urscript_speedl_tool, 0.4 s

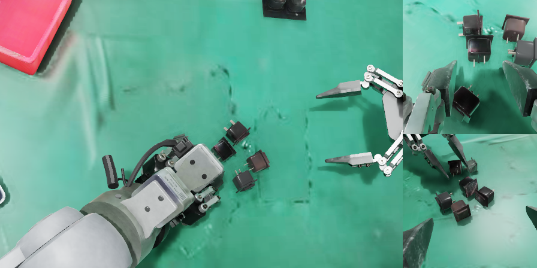R 327 600 199, -83 56 -6, -7 0 100, 88. L 181 658 157, 59 63 51, 65 0 -76, 45. Camera 697, 24 93 28, 97 -25 0

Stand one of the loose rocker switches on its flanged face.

speedl(in_tool([-0.001, 0.000, 0.000, 0.00, 0.00, 0.00]), a=5) # right
rq_move(0) # right
speedl(in_tool([0.006, 0.001, 0.056, 0.00, 0.00, 0.00]), a=5) # left
rq_move(128) # left
